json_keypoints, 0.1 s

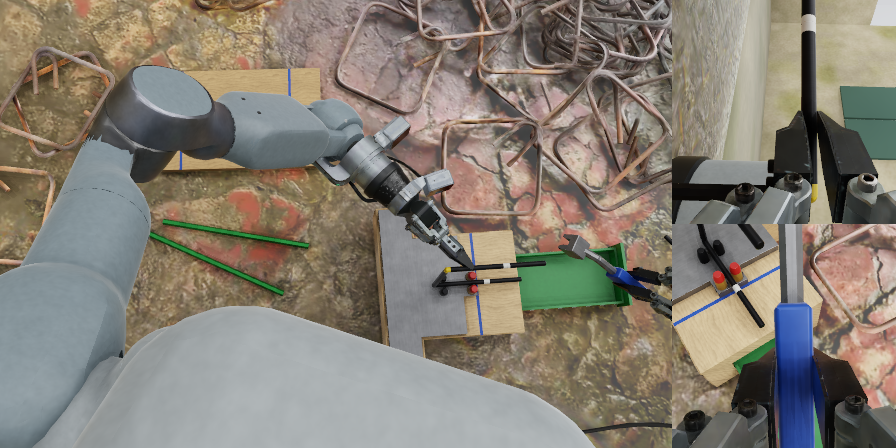R 321 -346 267, 11 66 -74, 99 -16 0, 16. L 280 -133 231, -46 -89 -1, 1 -1 100, 8. Camera 108 20 1174, 18 6 -98, 31 -95 0
{"right": {"points": [308.2, -425.4, 355.7, 303.5, -343.2, 266.5, 339.0, -348.9, 266.6]}, "left": {"points": [335.8, -26.6, 232.1, 280.4, -133.1, 245.3, 280.2, -132.8, 217.5]}}

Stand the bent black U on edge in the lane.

{"right": {"points": [308.1, -425.5, 355.4, 311.4, -344.5, 266.3, 331.1, -347.8, 266.4]}, "left": {"points": [334.6, -24.5, 224.4, 279.4, -131.1, 233.3, 279.3, -130.8, 213.3]}}
